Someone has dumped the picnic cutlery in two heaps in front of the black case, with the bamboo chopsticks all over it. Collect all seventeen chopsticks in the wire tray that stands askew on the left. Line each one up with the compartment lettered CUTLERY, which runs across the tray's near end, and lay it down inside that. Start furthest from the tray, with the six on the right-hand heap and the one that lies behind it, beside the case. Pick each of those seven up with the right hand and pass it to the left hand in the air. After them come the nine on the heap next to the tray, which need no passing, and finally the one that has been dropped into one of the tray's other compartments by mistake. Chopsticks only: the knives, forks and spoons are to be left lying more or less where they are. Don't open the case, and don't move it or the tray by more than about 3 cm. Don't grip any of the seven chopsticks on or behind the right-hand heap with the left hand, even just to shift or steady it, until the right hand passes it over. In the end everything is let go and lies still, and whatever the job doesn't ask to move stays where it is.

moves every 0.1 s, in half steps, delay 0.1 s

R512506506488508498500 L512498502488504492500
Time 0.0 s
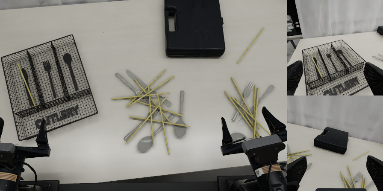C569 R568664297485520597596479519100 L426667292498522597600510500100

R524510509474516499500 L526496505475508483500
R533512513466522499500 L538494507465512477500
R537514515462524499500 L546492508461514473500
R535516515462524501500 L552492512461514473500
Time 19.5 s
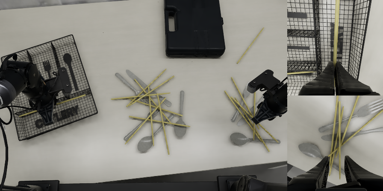C569 R595692307500600500580500559025 L433694312500600502536502407004

R506502500
hold
hold
hold
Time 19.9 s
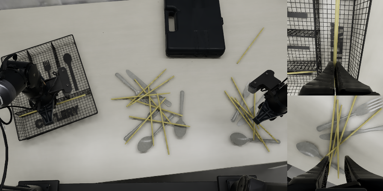C569 R596692307501600500580500560025 L433694312500600502536502407004

R513514483500500500489 L500522500
R529530465500500500489 L502542500
R538540455500500500495 L502558500
R540542452 L502568502
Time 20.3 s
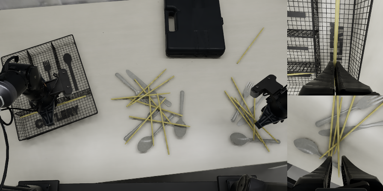C569 R599695303500600499581500559015 L433697311500600502536502407004

R535548463 L504570502
R527558471 L504570502
R515560485 L504562502
R508556496 L504554500
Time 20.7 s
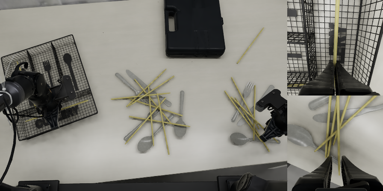C569 R604704296500600499581501559015 L433707311500600502537502407004

R504540502 L504538500
R502528504 L504526500
R502514502 L504516498
R500506502 L502512498
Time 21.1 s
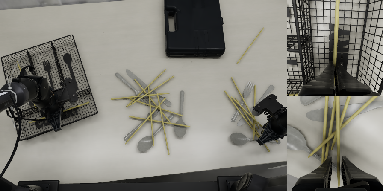C569 R605711296500600500581500559015 L433712312500600503537503407004

L502510496
L504508496
L504508496
L504508496
R500502500498500500485 L502508498498498500514
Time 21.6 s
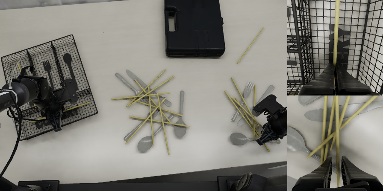C569 R605711296500600500581500559015 L433713312500600503537502407004

R500502500498498500485 L502504498498498500511
L502502500498500500507
hold
hold
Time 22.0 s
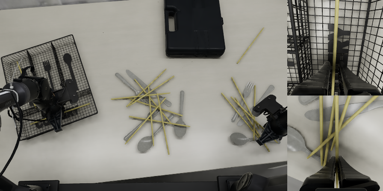C569 R605711296500600500581500559003 L433714311500600502537502407014

hold
R500488500 L500468502
R500476500 L500438502
R500478502 L500444502
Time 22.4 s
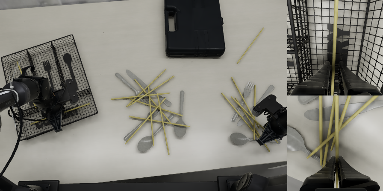C569 R605711296501600499580500560003 L433712311500600501537501407014

R498452502 L500438502
R500426502 L500432502
R498408500 L500418502
R498402498 L500412502
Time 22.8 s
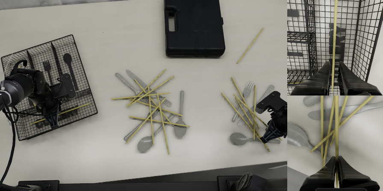C569 R606704297501600500580500560003 L433703312500600501537501407014

R496432496 L500438500
R496462496 L500464498
R496484496 L500484498
R498490498 L498488500
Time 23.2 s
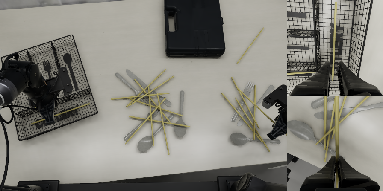C569 R606695297500600499580500560003 L433695312500600501537501407014

R498490500 L498488502
R498492500 L498488502
R498496500 L498490502
L498494502
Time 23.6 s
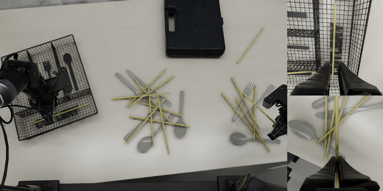C569 R606694296501600499580500560003 L433694311500600501537501407014

hold
hold
hold
R472496505502506508497 L522488503502488490518
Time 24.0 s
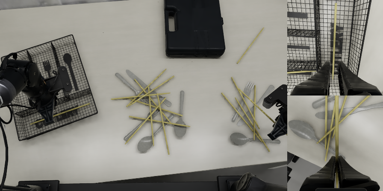C569 R606694296501600499580500560003 L433693312500600502537501407014

R444492508503512516497 L544476504501478482518
R422490509501518522497 L564466508499468474509
R410490507501522526497 L574464507497464472500
R408492505499522528497 L578464505495462470500
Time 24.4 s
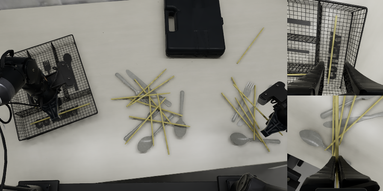C569 R598692298495600501583504556003 L439689313508600503547499412031

R408492503499522528497 L578466505493462470500
R408492503497520528497 L578468505491464470500
R408490503497520528497 L578470505491464470500
R408490505497520528497 L580472505489464470500
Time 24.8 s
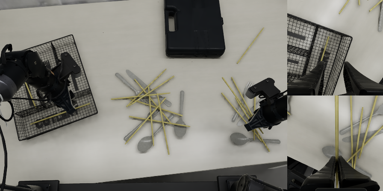C569 R584690300481598502587515547003 L450684314523597503563488423031

R408492505495520528497 L582476507487464470500
R410492505495520528497 L582478507485464471500
R410492503495520528497 L582482507485466471500
R410492503495520530497 L584488507481466471500
